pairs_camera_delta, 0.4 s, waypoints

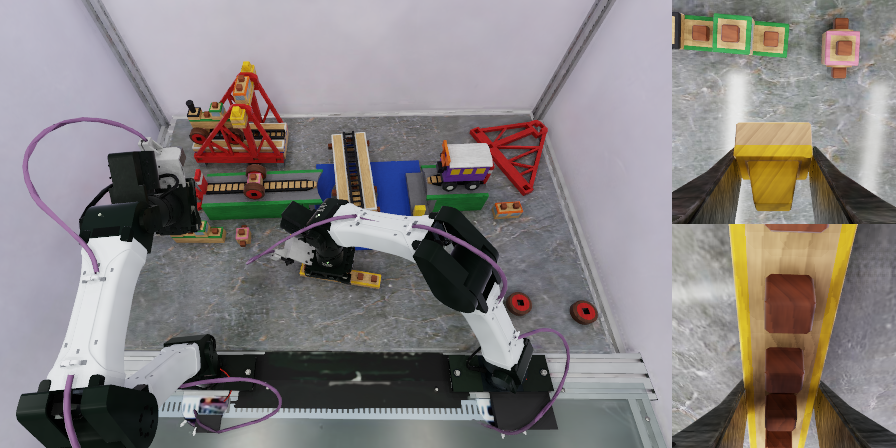R 23 120 877, 1 49 87, 18 -86 48, 31. L -300 -10 761, -1 -18 98, 100 -6 0, 31. Camera 850, -3 -49 -87

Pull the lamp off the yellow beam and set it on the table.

R: position x=+8 y=+7 z=+8 rotation rx=-1.5 ry=+1.1 rz=-0.1 grip=-14 | L: position x=+0 y=+0 z=+0 grip=-14
